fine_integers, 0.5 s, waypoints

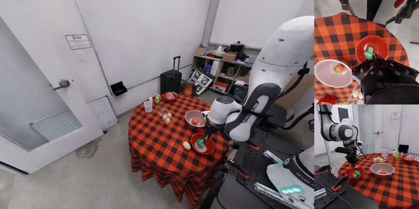R 363 23 110, 0 1 -100, -16 99 1, 0. Camera 290 520 748, 58 -52 -63, -68 -73 -3
36287,2343,11033,-2549,31297,115,10

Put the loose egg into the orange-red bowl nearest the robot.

40033,5179,11249,-2867,32689,-257,5343
